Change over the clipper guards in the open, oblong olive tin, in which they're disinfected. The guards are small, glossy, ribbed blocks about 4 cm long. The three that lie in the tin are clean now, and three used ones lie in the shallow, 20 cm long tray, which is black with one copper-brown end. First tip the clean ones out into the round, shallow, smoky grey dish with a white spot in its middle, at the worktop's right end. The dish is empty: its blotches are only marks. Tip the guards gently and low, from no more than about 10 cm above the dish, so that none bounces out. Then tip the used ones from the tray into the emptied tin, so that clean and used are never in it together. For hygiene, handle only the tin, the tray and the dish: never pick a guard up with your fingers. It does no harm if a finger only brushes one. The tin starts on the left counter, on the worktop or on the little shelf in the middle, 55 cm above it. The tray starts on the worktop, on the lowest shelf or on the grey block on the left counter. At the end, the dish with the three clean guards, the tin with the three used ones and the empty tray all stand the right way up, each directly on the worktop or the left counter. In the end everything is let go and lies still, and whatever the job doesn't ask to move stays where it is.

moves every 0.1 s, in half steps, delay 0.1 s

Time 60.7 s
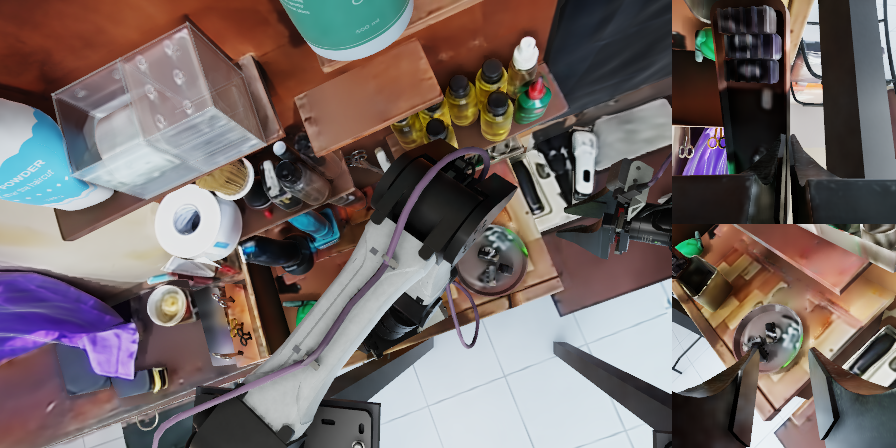C572 R533726282407524526533532589041 L447728232457587477547499412003

L489482496496508505498
L489482496496508505498
L489482496497506503498
L491484496497506503498
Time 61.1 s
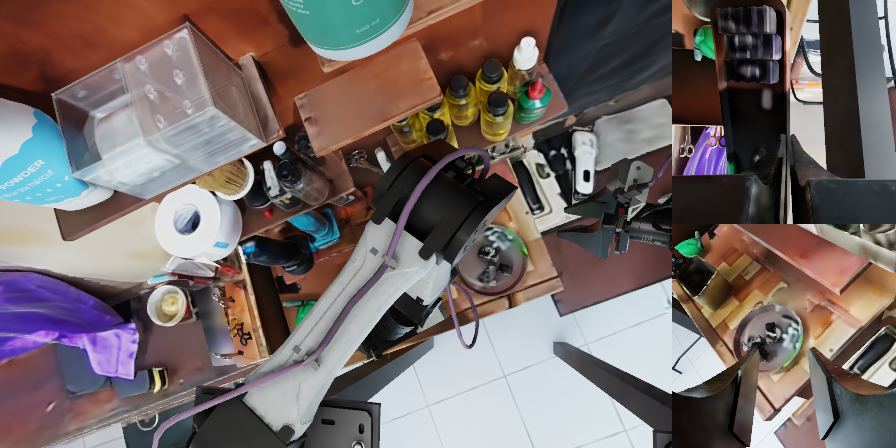C572 R533726282407524526533532589041 L447728232457587476547499412003

L491484496497506503498
L492486499499506504498
L497490503
L500494504
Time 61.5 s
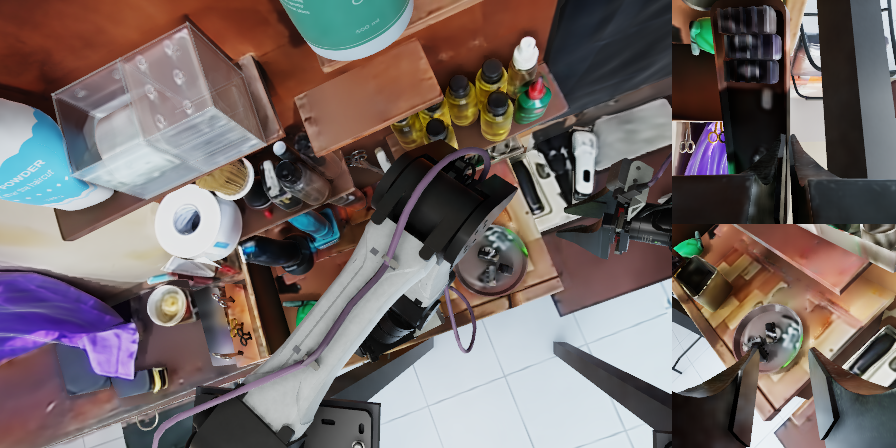C572 R533726282407524526533532589041 L445726231455586475545498411003

L502498505
hold
hold
hold
